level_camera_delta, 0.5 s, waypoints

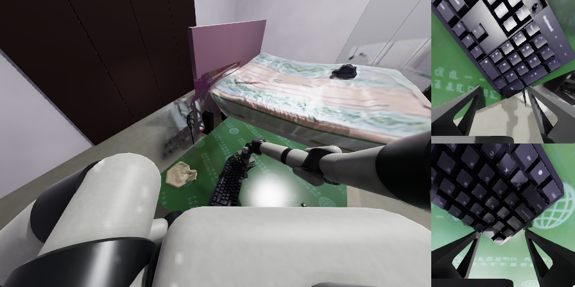R 169 675 478, -2 100 -2, -38 1 93, 84. L -69 677 134, 23 96 18, 55 2 -84, 88. Base. Camera 695, -1 71 71, 100 1 0

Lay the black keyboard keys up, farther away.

R495502495501500499501 L508500503500501499499 B500500500
